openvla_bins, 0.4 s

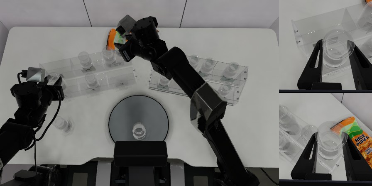R -62 -175 774, -65 -35 67, 66 -71 27, 36. L -291 -49 791, 10 -65 76, 100 8 -6, 37. Camera 865, -1 -36 -93

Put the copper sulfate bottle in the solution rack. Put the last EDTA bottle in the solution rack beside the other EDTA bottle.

129 133 141 127 128 128 52 128 132 140 127 128 128 52
